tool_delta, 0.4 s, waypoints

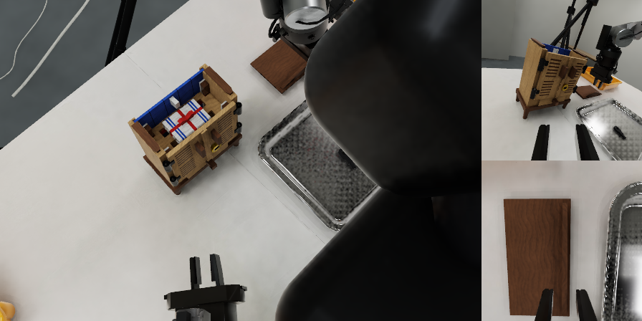R 143 796 534, 20 97 15, 68 -3 -74, 20. L -56 700 83, -14 -12 98, 93 -35 9, 23. Camera 884, 0 94 34, 100 0 0

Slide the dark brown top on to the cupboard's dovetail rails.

R503498556500500500501 L500500500500500500499
